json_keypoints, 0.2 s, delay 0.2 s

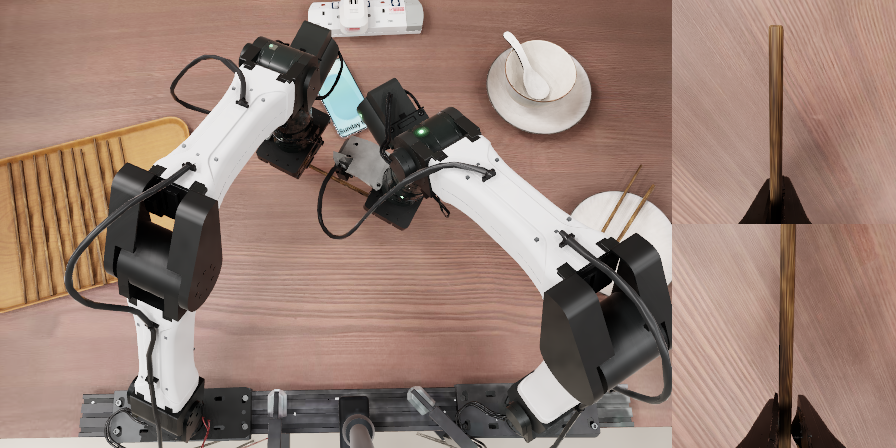R 294 -52 100, 8 15 -99, 87 -50 -1, 5. L 370 81 86, -2 0 -100, 87 -49 -2, 4. Camera 16 18 889, 30 1 -95, -1 -100 -1
{"right": {"points": [284.7, -69.8, 218.4, 282.9, -46.0, 100.1, 304.8, -58.6, 100.0]}, "left": {"points": [372.1, 81.3, 205.8, 379.8, 75.2, 85.6, 359.3, 86.9, 86.0]}}

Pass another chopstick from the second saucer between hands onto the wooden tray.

{"right": {"points": [281.3, -77.1, 231.2, 271.9, -48.8, 112.9, 309.4, -71.1, 112.6]}, "left": {"points": [377.4, 88.9, 206.0, 383.4, 83.7, 85.8, 366.0, 93.6, 86.2]}}
